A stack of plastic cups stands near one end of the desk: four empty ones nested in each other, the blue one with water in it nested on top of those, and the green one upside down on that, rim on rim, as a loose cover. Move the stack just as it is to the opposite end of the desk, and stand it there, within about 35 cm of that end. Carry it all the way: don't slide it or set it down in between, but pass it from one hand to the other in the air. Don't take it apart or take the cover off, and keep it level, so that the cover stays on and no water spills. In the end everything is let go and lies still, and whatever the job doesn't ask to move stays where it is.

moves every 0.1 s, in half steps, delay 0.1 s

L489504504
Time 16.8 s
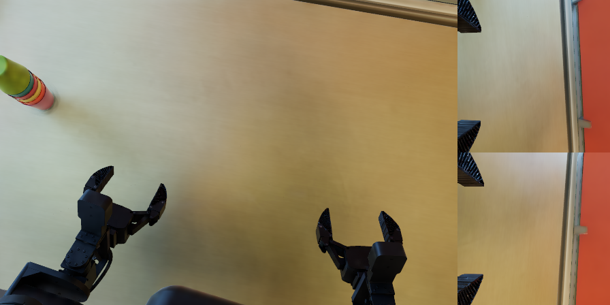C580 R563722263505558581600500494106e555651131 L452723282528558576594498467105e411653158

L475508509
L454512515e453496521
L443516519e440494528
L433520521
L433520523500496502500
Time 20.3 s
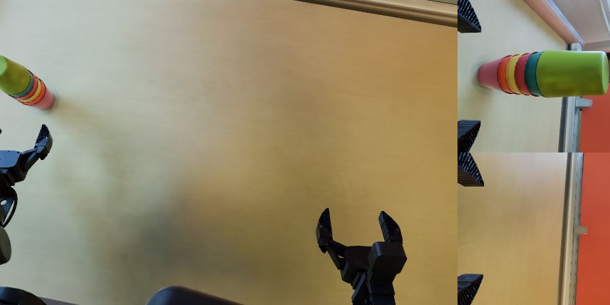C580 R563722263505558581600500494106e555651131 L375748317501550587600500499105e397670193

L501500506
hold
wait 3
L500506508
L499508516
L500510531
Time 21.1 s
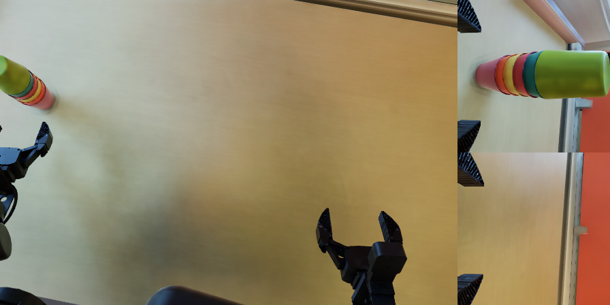C580 R563722263505558581600500494106e555651131 L375749319501550587600500499105e397671195

L500514541
L500516551500500502500
L500518555
L500516555
L501514547
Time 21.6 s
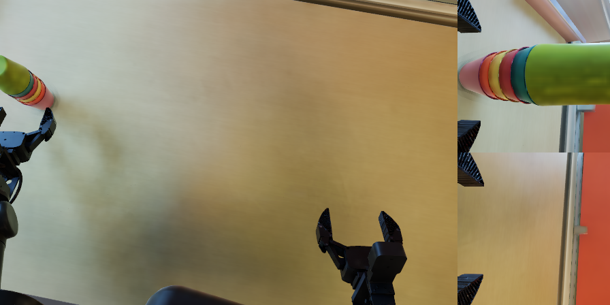C580 R563722263505558581600500494106e555651131 L375753330500550586600501499105e398674206

L500506531
L501504524
L500506522
L500504522
L501502514
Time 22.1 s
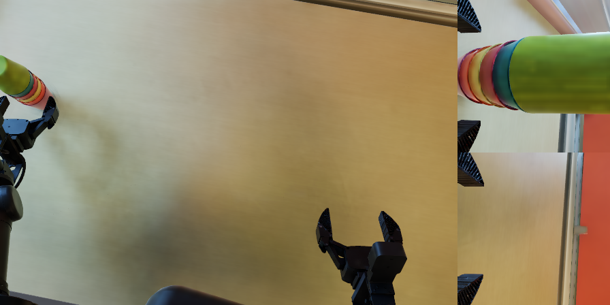C580 R563722263505558581600500494106e555651131 L375756337500550586600501499105e400676215

L500500512
L500502512
L501502516
L500500512
L500500512
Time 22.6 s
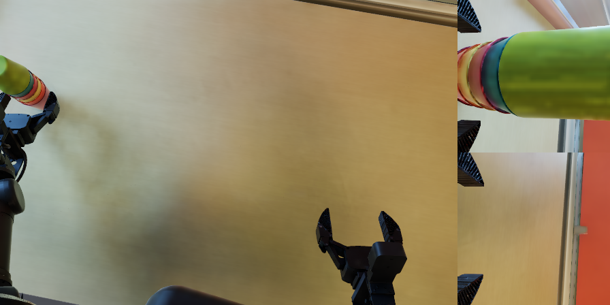C580 R563722263505558581600500494106e555651131 L375756340500550586600500499105e401676219

L500502512
L502500508
hold
hold
hold
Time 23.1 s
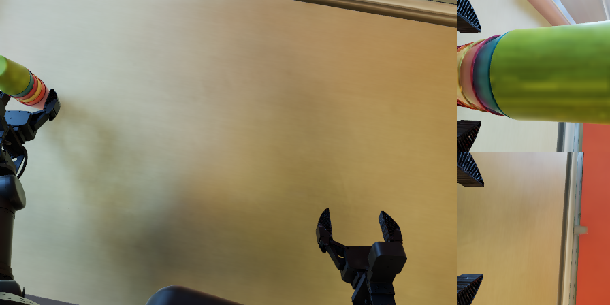C580 R563722263505558581600500494106e555651131 L375757342500550586600501499105e401676221

L500498500500500500460
L500498500500500500460
L500500500500500500460
L498502498500498500471
L500502498500498500483
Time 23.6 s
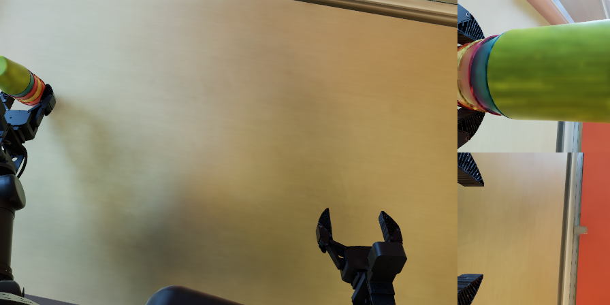C580 R563722263505558581600500494106e555651131 L375756342500550587600501499076e401676221

L500502500500500500483
L500502500500500500483
L500492500
L500482498
Re539494501 L506468499
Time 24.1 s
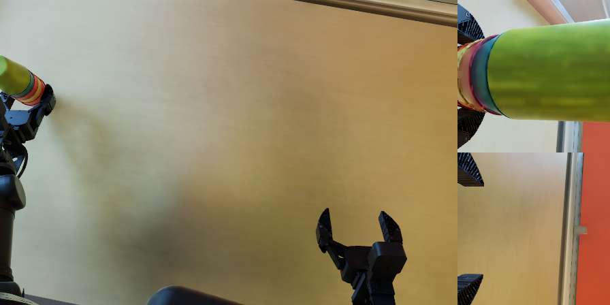C580 R563722263505558581600500494106e556651131 L375756341500551586600500500076e400676219

Re547492503 L509454502
R498502498 L529450501504504501490
L544454496
L558464493502508500490
Re539492503 L566470491502512500490
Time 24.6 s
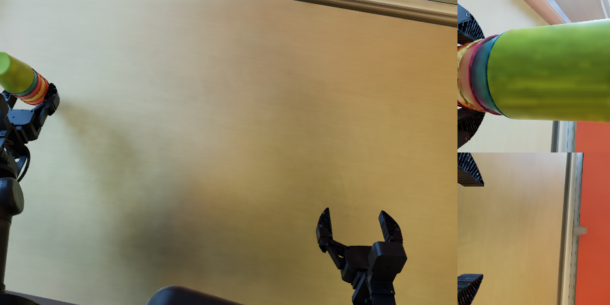C580 R563721263505558582600500494106e561650132 L384747339502551586600501497076e399675211

Re542492504 L567476489502514500490
L571480488502518500490
L573484488502520500490
L571484490502520500490
L571486490502520500490
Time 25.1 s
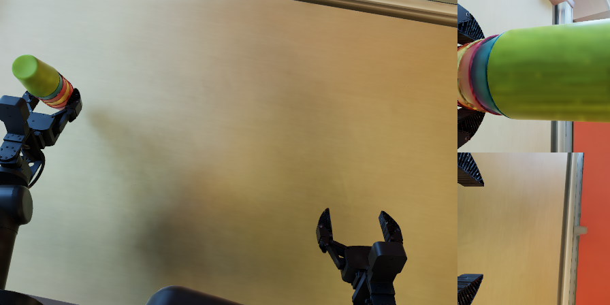C580 R563721263505558581600500494106e565650132 L401744336515551585598500482076e398674205

L571486488502520500490
Re519496502 L573488488502520500490
Re519496502 L573488488502520500490
L573488488502522500490
L571490488502522502490
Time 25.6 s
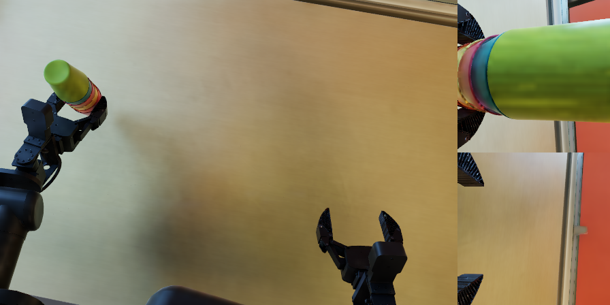C580 R563721263505558581600500494106e567649132 L417743332529551581594500467076e397673203

L571488490502520502490
L575488490502520500490
L575488488502520498490
L573488488502520500490
R493506505 L571486490504520499490
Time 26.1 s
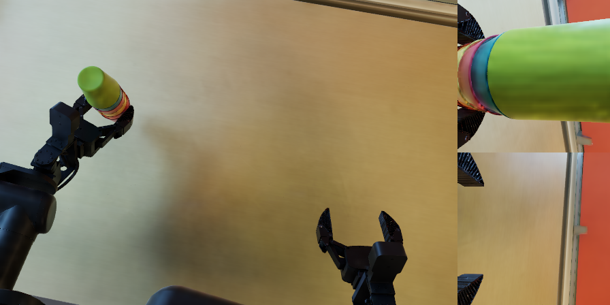C580 R563721263505558581600500494106e567650133 L437742327543551574586500449076e396672204

R486510513 L574486492504522499490
R476514525502490500500 L574486492502522500490
R470518532502482502500 L574484492502520500490
R468520535502476502500 L575486490504520497490
R466520537504472499500 L575486490504520497490
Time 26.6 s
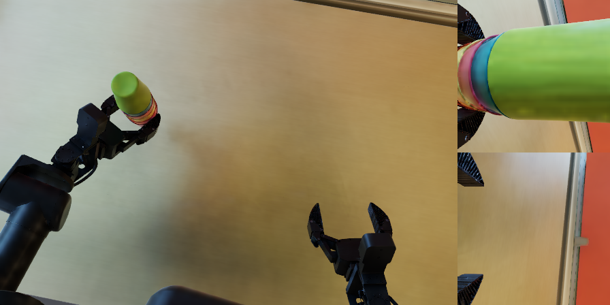C580 R557725267497557582600501503106e570654137 L453741324555551566577500436076e396673207

R466520537504470499500 L573486490502520500490
R466520537504470501500 L573486490502520500490
R469520539504472501500 L575484490504520499490
R468522537504472499500 L575486488504522497490
R466520537504470499500 L575486488502522498490
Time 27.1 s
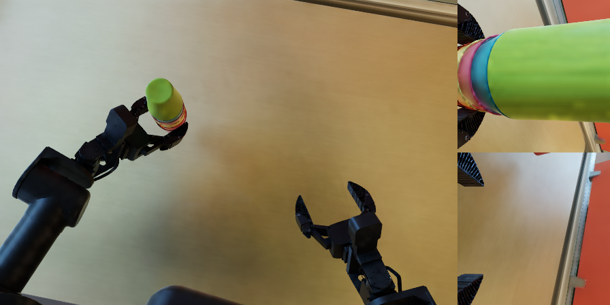C580 R548731275475555579596502529106e579660148 L471740319566551555564500423076e397674211

R466520537504470499500 L571488490502520500490
R469518539504470501500 L575486490504520497490
R467520539504470501500 L577486487504520497490
R469520541504470499500 L575488488502520500490
R467518539504470499500 L573486488502520498490
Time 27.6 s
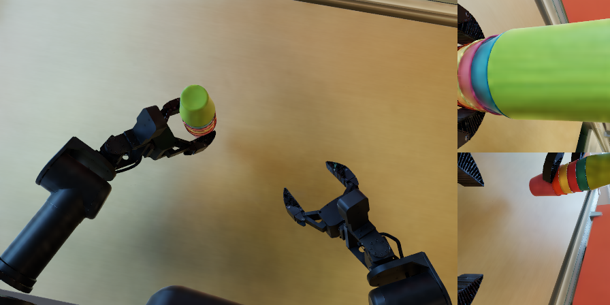C580 R538737283453553571584502555106e586667162 L488739315575551543549500413076e401676218

R469518541504472499500 L573486490502518498490
R467518539504472501500 L571488488502516500490
R465516541504476501500 L567486489502514498490
R469516539504482499500 L557488491502510498490
R479508527502490500500 L536490497502506500490
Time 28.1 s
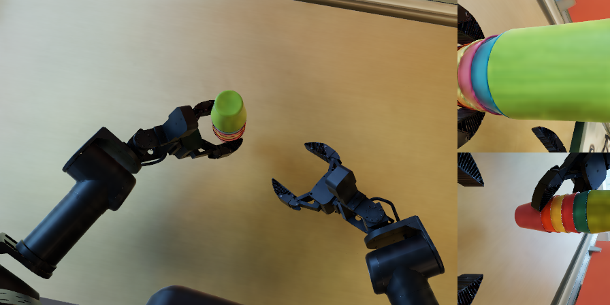C580 R529742292436551558568501573106e587673177 L505738311580551532537500407076e407679224

R484506521 L532490498
R483508519 L530490498
R481508518500498502500 L534488496502504498490
R490504512 L520488500
R492500512 L517490503
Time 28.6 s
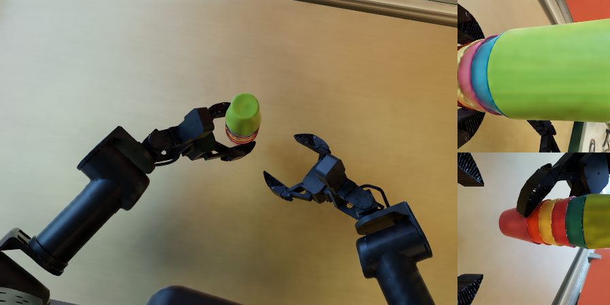C580 R525745296434550556565501576106e584676184 L512738310581551530534500406076e410680225

R490500512 L518492501
R488502512 L520492498
R492502510 L516492501
R492502510 L518490501
R490502512 L518490501
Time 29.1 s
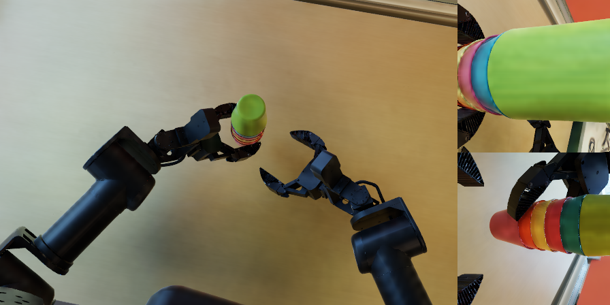C580 R522745298434550556565501576106e582677186 L514738309581551529534500406076e412680226

R494502509 L515490501
R499500504 L509490502
L507490505
R501498504 L507490503
R501498504 L505490503
R498498502 L505490503
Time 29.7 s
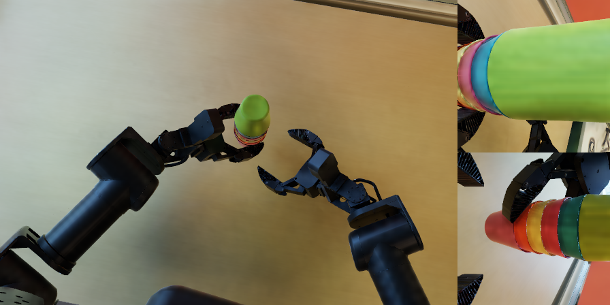C580 R522746299434550556565501576106e581677187 L516738309581551529534500406076e413681226

R498498502 L505492503
L502496502
hold
hold
hold
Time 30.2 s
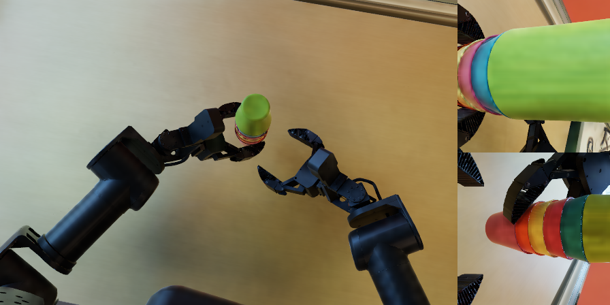C580 R522746299434550556565501576106e581677187 L516737309581551530534501406076e413681226

R493502505
R487504509
R479510516
R474514521
R468512523
R472512522500500498500
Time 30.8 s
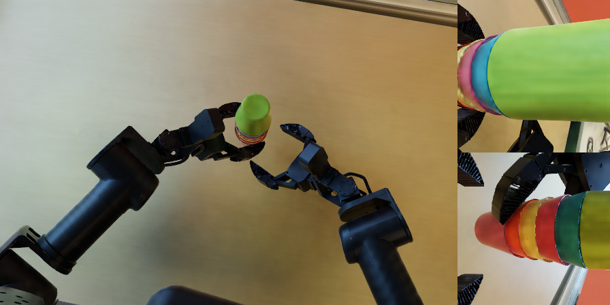C580 R516747303434550556565501576106e578679191 L516737309581551530534501406076e413681226

R482508514
R486504513
R486506513
R484506511
R493506505
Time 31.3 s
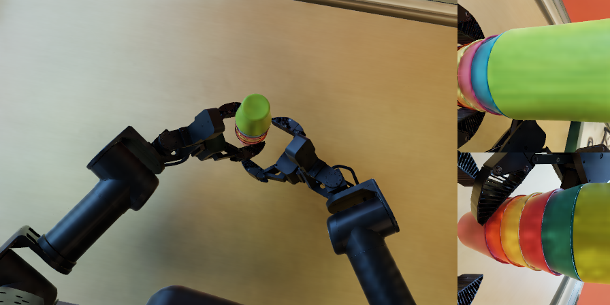C580 R511748307434550556565500576106e574681195 L516737309581551530534501406076e413681226

R495504505
R493504507
R489504508
R491504506500500500489
R493502505500500500490
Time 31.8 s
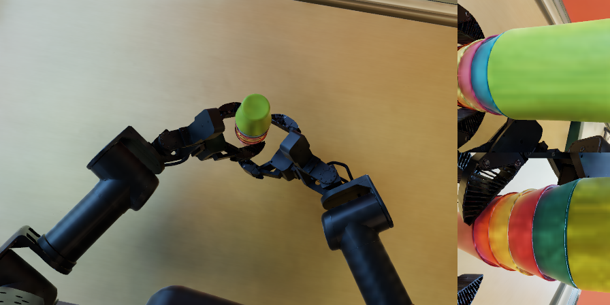C580 R509749309434550556565500576105e573681197 L516737309581551530534501406076e413681226

R497502505500500500460
R500502502500500500460
R502504500500500500460
R502502498500500500476
R500502498500500500483
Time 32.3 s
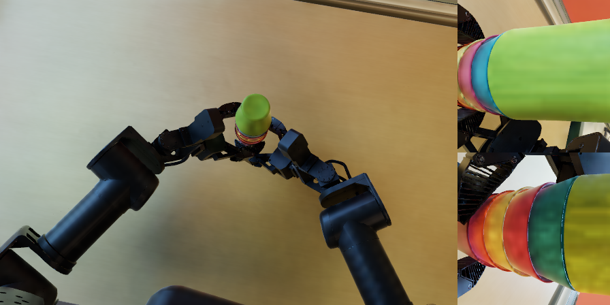C580 R508749310434550557565500576066e572681198 L516737309581551530534501406076e413681226

R500502498500500500483
R500502498500500500483
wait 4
L500498500500500498530
L500498500500500498530
L498500500500500500526
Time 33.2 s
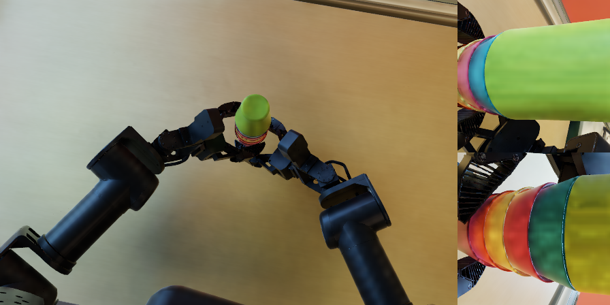C580 R508750309434550556565500576066e572681198 L517736309581550530534500406086e413681226

R501496504 L494502501500500502512
R511496502 L487496498
R520496498 L481492496
R533498494 L470484492
R539500490 L463478487
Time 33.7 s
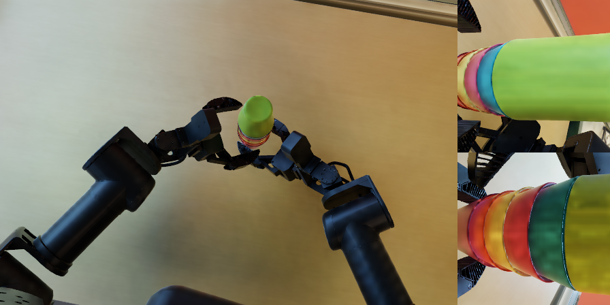C580 R511750308434550556565500576066e574681196 L514734308581550529534501406106e410679224

R553500488500504500490 L459474486
R562502486500508500490 L460470485
R568502485500516500490 L461468487
R570502484500522500490 L461466487
R570502480500528500490 L463464487
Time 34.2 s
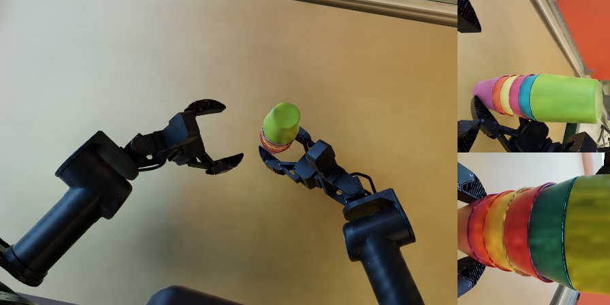C580 R525750305439550562571500570066e578679190 L505727305581550530534501406105e402676220

R570504480500530500490 L465462488
R567504479500530500490 L469462490
R572504480500532500490 L474464491
R572502480500532500490 L480468494
R570502480500532500490 L485472497
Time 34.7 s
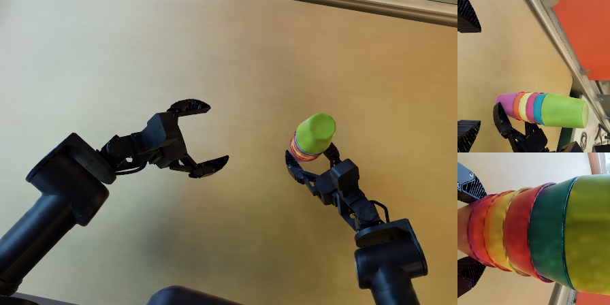C580 R545752300461550577589499545066e577677176 L497717302581550530534501406105e394672217

R568502481500532500490 L489478498
R568502481500532500490 L493484497
R568502481500530500490 L496492499
R570502480502530500490
R572500482502532500490
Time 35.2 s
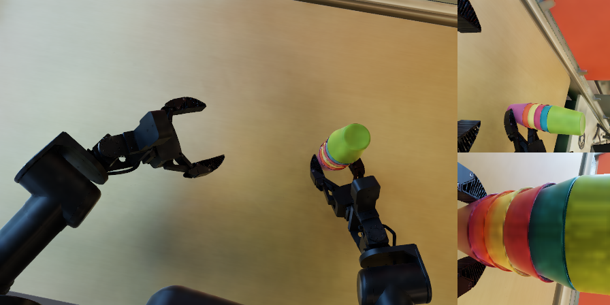C580 R563753295485550585598499519066e573676167 L495714302581550530534501406105e392670216

R570502480500532502490
R570500480500532502490
R570500482502532500490
R570500482502532500490
R572502480500532500490e497498493
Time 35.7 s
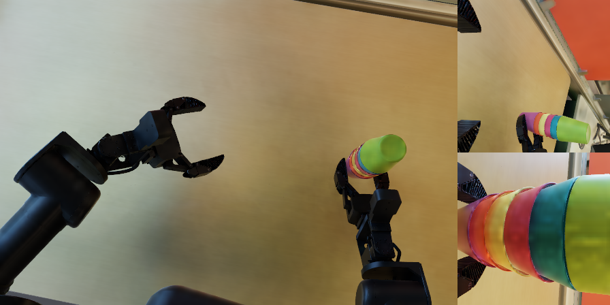C580 R579754291507550586600499492066e568676163 L495714302581550530534501406105e392670216

R573504478500532500490e501496496
R568502481500528498490
R567504479500530500490
R572504480500532500490
R573506480500532500490e502504508
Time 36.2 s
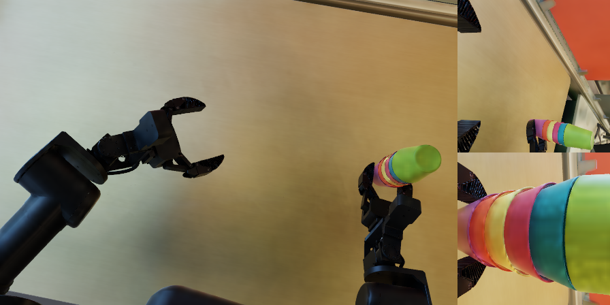C580 R596755285531550581593499464066e565676162 L495714302581550530534501406105e392670216

R572504482502530500490e511504512
R568504485502524498490
R566508483502520498490
R570510484502514498490
R570514482500508500490e533496512
